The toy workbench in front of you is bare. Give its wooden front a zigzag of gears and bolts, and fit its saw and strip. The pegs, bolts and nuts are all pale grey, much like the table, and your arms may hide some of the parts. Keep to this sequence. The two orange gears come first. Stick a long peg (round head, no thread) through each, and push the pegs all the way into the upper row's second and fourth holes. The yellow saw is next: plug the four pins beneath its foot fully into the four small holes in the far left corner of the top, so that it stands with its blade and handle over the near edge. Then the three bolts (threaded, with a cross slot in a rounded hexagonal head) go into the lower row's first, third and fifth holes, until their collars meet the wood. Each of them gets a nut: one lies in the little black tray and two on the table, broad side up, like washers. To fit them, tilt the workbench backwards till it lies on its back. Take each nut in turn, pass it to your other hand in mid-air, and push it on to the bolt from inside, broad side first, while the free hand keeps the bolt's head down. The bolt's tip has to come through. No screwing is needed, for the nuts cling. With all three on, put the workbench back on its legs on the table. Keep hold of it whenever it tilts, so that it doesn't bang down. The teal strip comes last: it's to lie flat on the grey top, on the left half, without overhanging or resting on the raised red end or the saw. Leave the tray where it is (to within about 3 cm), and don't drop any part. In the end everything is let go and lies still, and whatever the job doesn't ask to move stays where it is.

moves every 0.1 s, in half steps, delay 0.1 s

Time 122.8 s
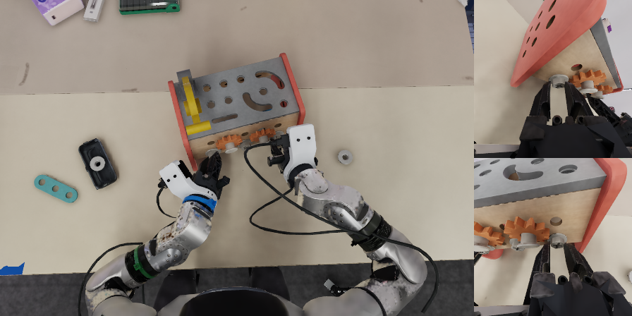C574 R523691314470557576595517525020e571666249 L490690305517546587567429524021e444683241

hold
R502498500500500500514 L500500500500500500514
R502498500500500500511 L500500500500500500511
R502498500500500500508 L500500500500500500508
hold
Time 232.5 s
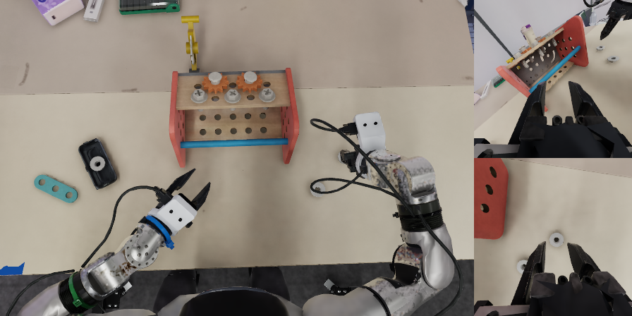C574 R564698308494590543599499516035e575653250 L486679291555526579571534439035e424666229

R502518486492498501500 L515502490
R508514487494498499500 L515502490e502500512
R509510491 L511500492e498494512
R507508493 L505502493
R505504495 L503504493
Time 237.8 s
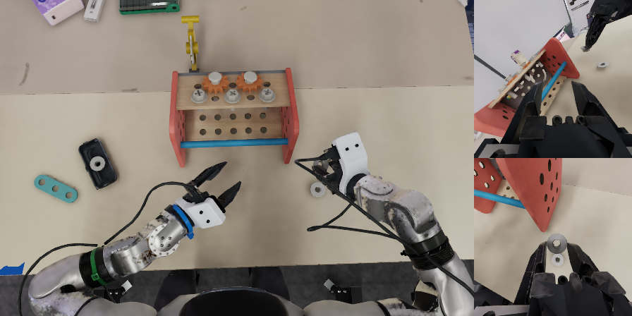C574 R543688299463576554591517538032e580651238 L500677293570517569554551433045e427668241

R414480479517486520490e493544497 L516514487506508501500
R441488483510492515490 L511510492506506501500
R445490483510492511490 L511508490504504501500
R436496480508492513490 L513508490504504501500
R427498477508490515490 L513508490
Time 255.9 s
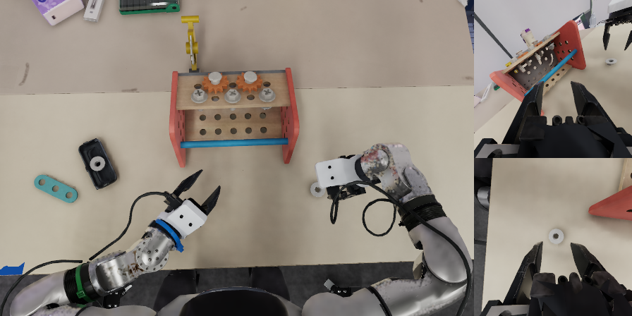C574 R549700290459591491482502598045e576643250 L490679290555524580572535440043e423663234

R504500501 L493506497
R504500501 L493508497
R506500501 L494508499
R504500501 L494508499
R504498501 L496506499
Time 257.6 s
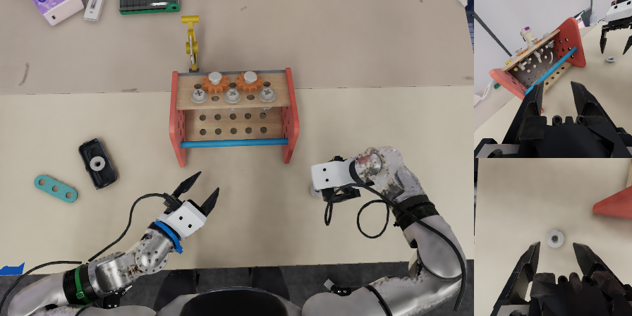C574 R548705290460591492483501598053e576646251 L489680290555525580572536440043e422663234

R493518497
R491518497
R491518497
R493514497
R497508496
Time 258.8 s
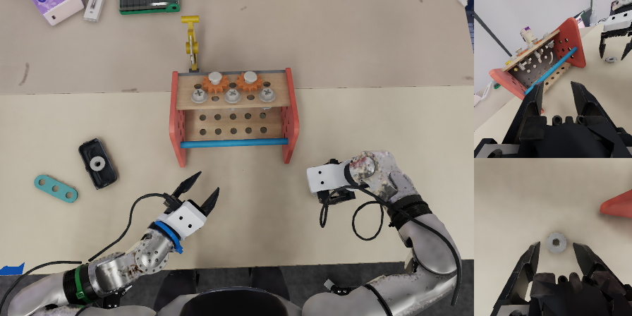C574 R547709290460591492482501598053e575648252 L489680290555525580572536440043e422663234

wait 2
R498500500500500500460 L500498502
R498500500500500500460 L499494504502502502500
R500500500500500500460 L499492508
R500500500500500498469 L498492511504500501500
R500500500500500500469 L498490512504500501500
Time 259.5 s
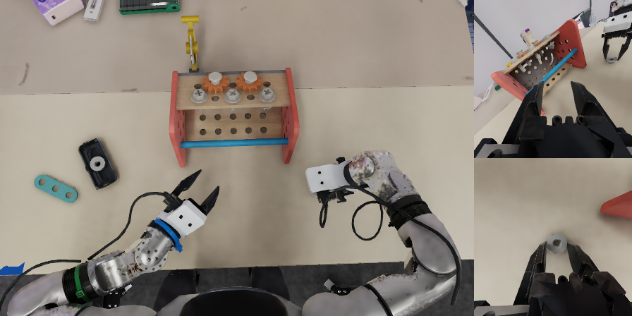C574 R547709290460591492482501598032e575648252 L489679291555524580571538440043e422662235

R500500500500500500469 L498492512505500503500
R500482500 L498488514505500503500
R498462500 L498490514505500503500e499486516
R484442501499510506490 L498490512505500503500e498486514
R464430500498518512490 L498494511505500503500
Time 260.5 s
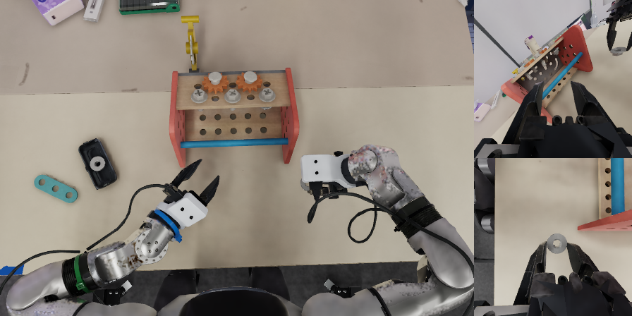C574 R538692290450587497498502600032e577640249 L489675295555520581568544442043e422661238

R445442501495528519490 L498502498507502505500
R451448500495524517490 L497502496507502503500
R447452498495526519490 L497506492507500503500
R439454500496532523490 L498510488507500505500e495492497
R455466497497524517490 L497506492505500503500e496490501
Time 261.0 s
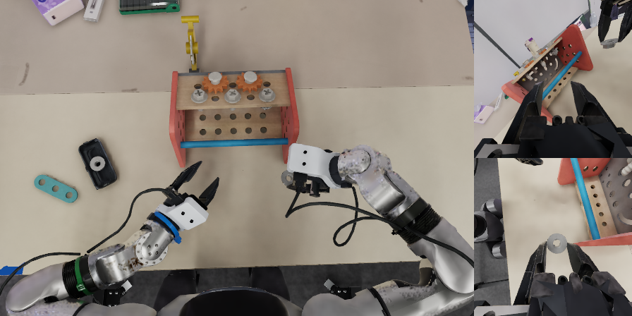C574 R525681291438578508519505598032e576638250 L489677294555518581567549444043e422661237

R451474496495524519490 L498508490505500503500
R441478499495528521490 L498510486507500503500
R427482498494534527490 L497514484507500503500
R425492498492536528490e493534521 L499512484507502503500
R427504498492536528490e491546522 L500512486507500503500
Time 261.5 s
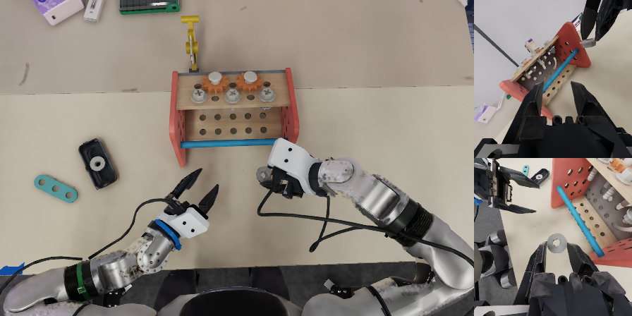C574 R512678291430568521540513591032e575639252 L489679291556517581565552445043e422661236

R429508501496534525490 L500510486
R454500503499524516490 L498506490
R460502502499520516490 L499504492502500502500
R464508502498520514490 L499504492
R461512498497518517490 L499506492
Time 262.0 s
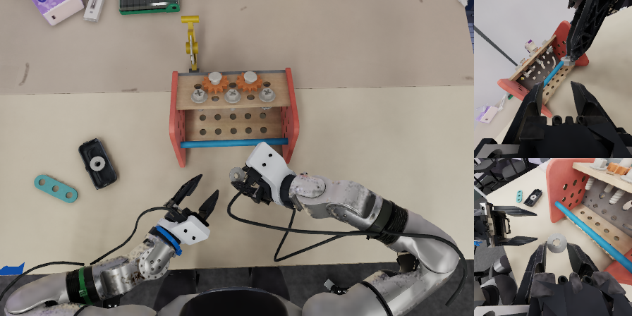C574 R500680291427559533554521581032e573648256 L489681289556516582564555446043e422661234

R467508499498516512490 L499504494502500500500
R482504499499510508490 L499502496
R484502499499508506490 L499502496
R486504498497508507490 L499502496
R481504497497508507490 L499504496e499494504
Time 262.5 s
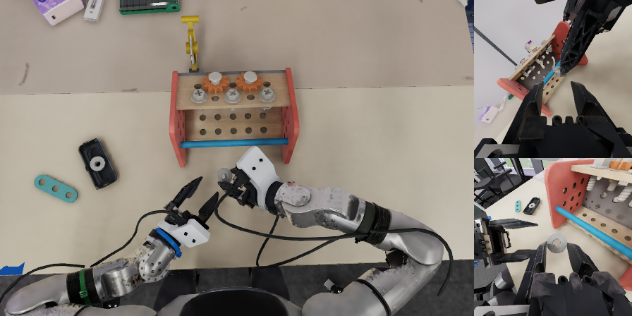C574 R495682291427555540560525576032e571653257 L489681288556515582564555446043e422661234

R481506495497508507490 L499502496502500500500e499494504
R481506495497506507490e488530502 L499504494
R483506497499506508490 L497504494
R490500500501504504490 L497502496
R497494505
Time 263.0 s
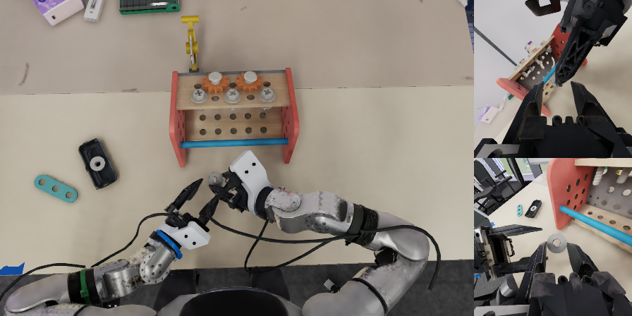C574 R492684290426553542562530572032e569658258 L489682287556514582564556447043e422661234

R498492502
R498494500
R498496498
R498496498
R498496498
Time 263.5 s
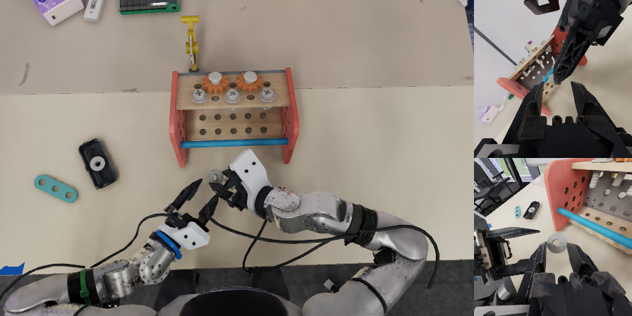C574 R492683291427553543563529572032e569658258 L489682287556514582564556447043e422661234

R498498498
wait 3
L506502509498504500500
L511504518496506501500
L509506519494506501500
L507506517
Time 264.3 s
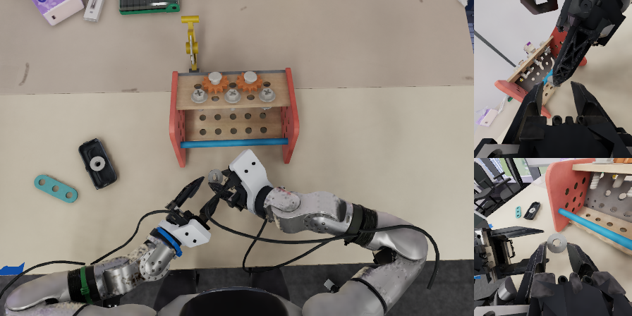C574 R492683291426552543563529572032e569658258 L490682288558515580562556445043e422661235

L507506517
L507506519
L507506517
L507506517
L508504515
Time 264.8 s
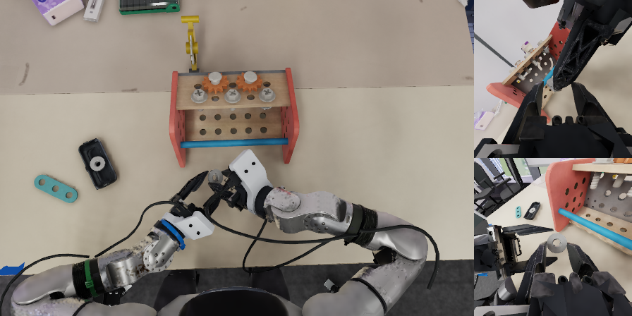C574 R492683291426552543563529572032e569658258 L492683291559516579561555444043e423663238

L504504512
L501504506
L501502504
L501500504
L501500504
hold
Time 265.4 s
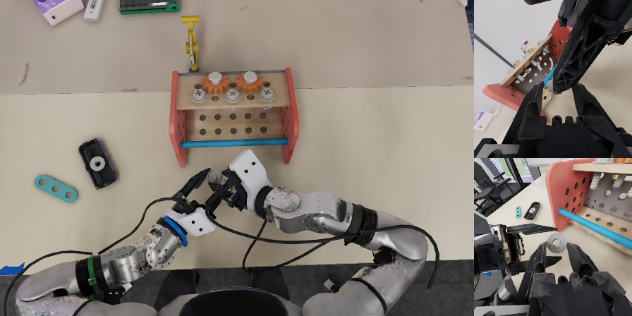C574 R492683291426552543563529572032e568658258 L492683292559516579561555443043e424664239

hold
hold
hold
hold
L502498500500502498460
L502496500500502498460
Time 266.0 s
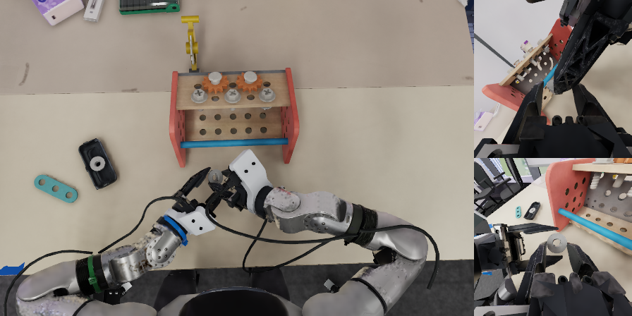C574 R492683291426552543563529572032e568658258 L492683293558516579561555443032e424664239

L502496500500502498469
L502496498500500500469
L502496498500500500469
L502496498
L502496498
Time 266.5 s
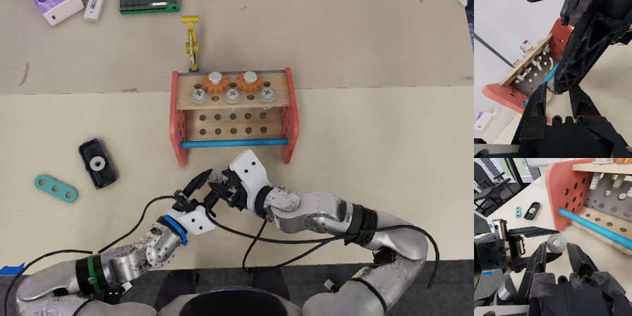C574 R492683291426552543563529572032e568658258 L492683293558517579562555443032e424664239

L502496500
L502496500
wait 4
R500500498500500500514
R500500498500500500513
R500500500500500500512
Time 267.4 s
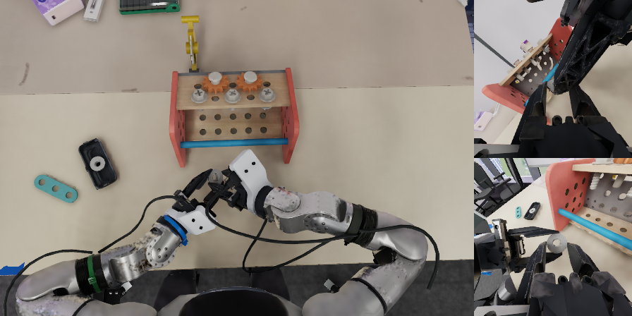C574 R492683291426552543563529572037e569658258 L493683293559517579561554443032e424664239

hold
L498502502
L498502500
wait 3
R511494494
R520488489
R533476480 L501500508495496495490
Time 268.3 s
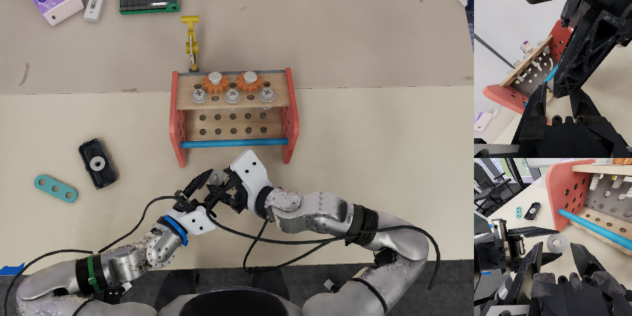C574 R493683291426552543563529572044e569657257 L493683293559516579562554443032e424664239

R537466480 L502500514490492489490
R538448498506492501500 L502500526483484480490
R535436515512486500500 L501502534478478477490
R536430533516484497500 L502500538476474476490
R537432541514484498500 L500502538476474476490
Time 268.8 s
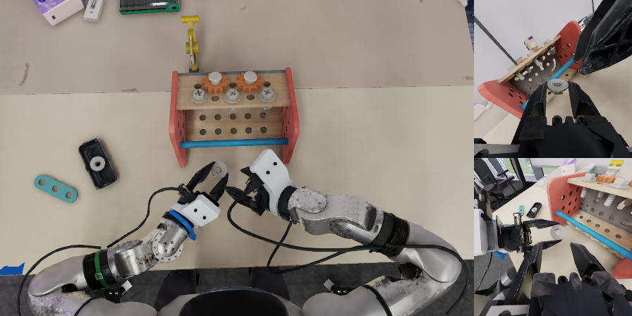C574 R502673290425552540558523578044e575648252 L494681298552516584575539447032e428669242

R531440554514484498500 L498502539476474476490
R527448567515484495500 L498502539474474476490
R517462578517486495500 L500502538474474476490
R510474586515488495500 L502502538474474474490
R502490589513490494500 L500504538476476476490
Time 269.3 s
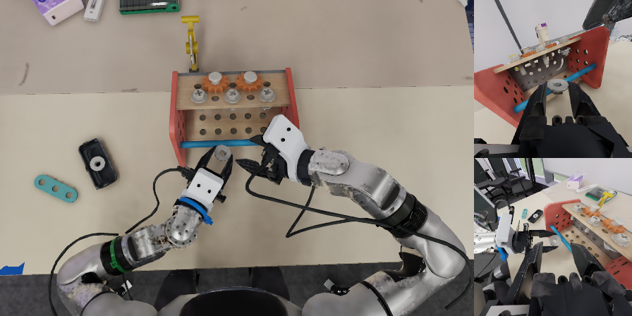C574 R505663301420550533546515587044e573643256 L496679305540520589589516457032e436675247

R501496593513494494500 L500504540476476476490
R496500592513494494500 L503506542478478477490
R492500590514494496500 L509508545480480477490
R494498586514494496500 L508514549486486486490
R496498576512496496500 L510516549491492491490
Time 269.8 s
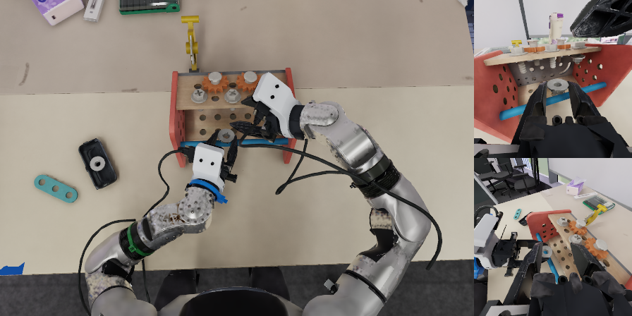C574 R501664320418550529537508592044e562644268 L498680315528528592596492473032e445678252

R500496563512496496500 L509518543493496495490
R500496553512498496500 L512516537
R499496543510498498500 L509510533
R497496533510498498500 L509506529
R500492528510498498500 L510506523
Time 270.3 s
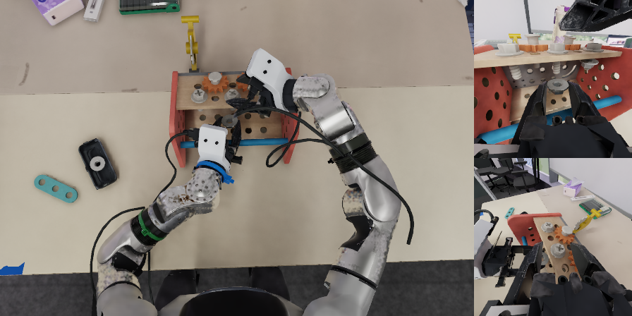C574 R500666330418551528535505594044e553643274 L499683323526531592597489476032e450678256

R501492518508498499500 L509504519
R502494510508500499500 L509504519
R501498504506500499500 L509502519
R498500500506498499500 L511502517
R501496504506500501500 L510500513
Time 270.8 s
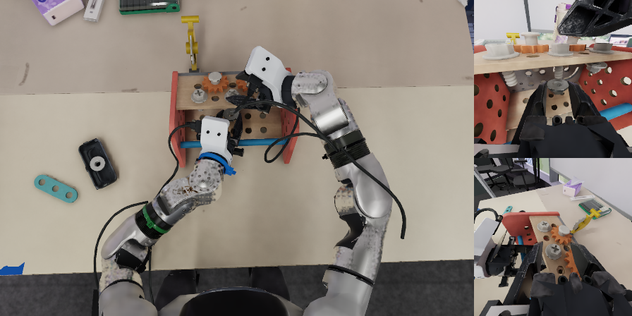C574 R500668331418551527534504594044e550644275 L500684327526531592597489477032e451677257

R501492504506500501500 L507498507
R501488504506500501500 L507496503
R501486504506500499500 L507496503
R501486506506500499500 L507496503
R501488506 L507496503
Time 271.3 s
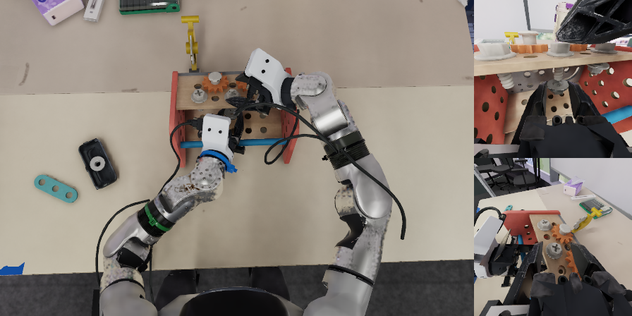C574 R499668331418551527533503594044e551645274 L500685327526531592597489477032e452677258

R501488504 L506496501
R500492502 L504498499
R498494502
R500498502
hold
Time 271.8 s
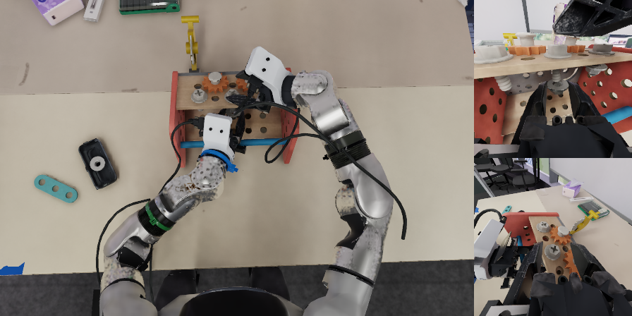C574 R500667332419550529534501594044e551644274 L501684328527531591596489476032e452677258

hold
hold
R498502498500500500460 L500498500
R498502498500500500460 L498498502502500500490
R499508496500500500469 L498498502504500499490
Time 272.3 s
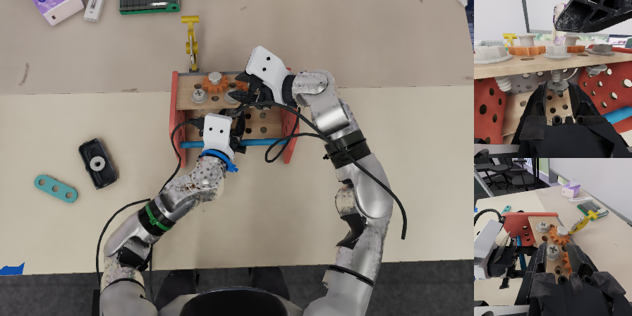C574 R500667331418550529533501594020e551644274 L501684328527530591596489476032e452677258

R503514495498502500490
R503512495
R504508497 L496504501502498500490
R502508498 L496504501
R502508498 L496502501504500499490
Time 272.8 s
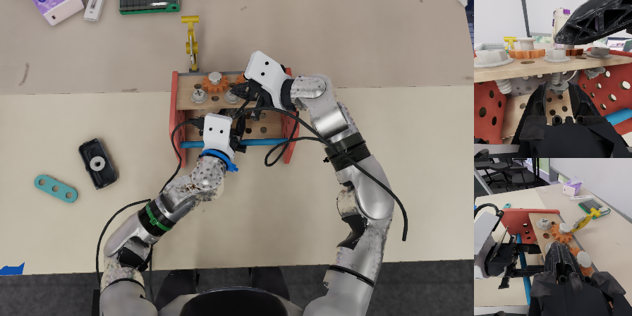C574 R500669331419551528534501594000e552645274 L501683328527528592596489475032e452677258

R502506498
R502502498 L496500501504500499490
R502504498 L494500503
R502504498 L496500503
R502502498
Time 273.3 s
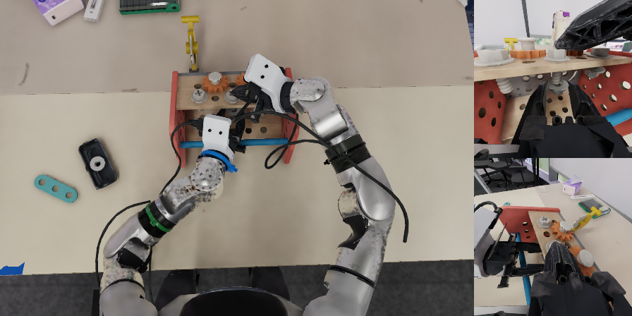C574 R500670330419551529534500594000e552646274 L501683328527526593596489475032e452677257

R502504498
R502504498
R502504500
hold
hold
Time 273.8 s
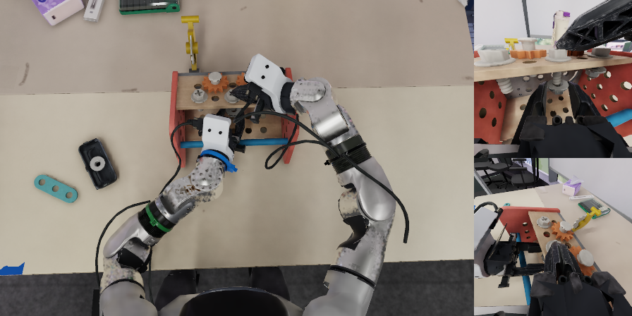C574 R500670330419550529534500594000e552646274 L501683328527526593596489475032e452677257

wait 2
L498500500502500500490
L498498502
L498496502
L501494504
L501488504504500499490
L501484506508500497490
